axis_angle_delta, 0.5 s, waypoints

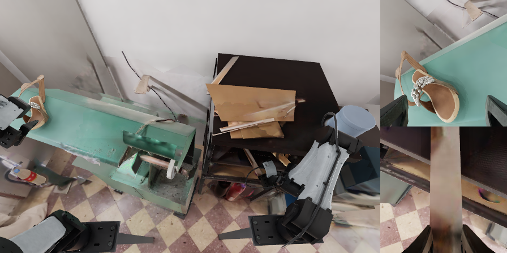R 254 -412 20, 51 16 -85, 29 -96 -1, 26. L 298 465 526, 86 -1 -51, -37 -71 -60, 68. Camera -22 -4 934, 55 -3 -83, -4 -100 2

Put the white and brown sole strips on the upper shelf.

right position: 0.1 -0.1 -0.1; rotation: 0.16 0.15 -0.97 0.8; gripper: 0.0
left gripper: 6.9
